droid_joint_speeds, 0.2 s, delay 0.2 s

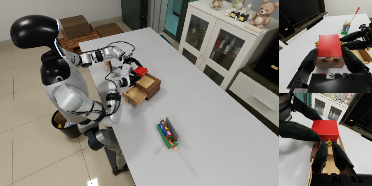R joints -31 -18 46 -18 46 47 -51, 354 23 135, 91 29 -29, 37 -89 27, 12. L joints -35 36 -20 22 -21 9 -55, 377 68 149, 42 -86 -29, -91 -39 -14, 56. Camera 63 -555 719, 31 59 -74, 89 -46 0

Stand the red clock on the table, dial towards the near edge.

[0.00, 0.00, 0.00, 0.00, 0.00, 0.00, 0.00, 1.00, -0.61, 0.10, -0.37, -0.36, 0.13, 1.17, -0.05, 0.81]
